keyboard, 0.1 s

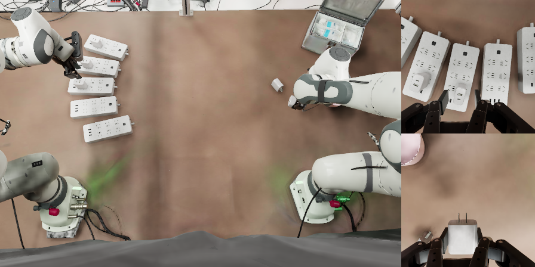R 434 1079 536, -6 100 0, -32 -2 -95, 48. L -524 1045 659, 12 99 1, 21 -2 -98, 48. Camera 1210, 1 94 34, 100 -1 0

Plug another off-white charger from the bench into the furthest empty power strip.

R> a14 r5 w2 q1 j1 x40 L> d12 r7 s2 q3 l1 x1
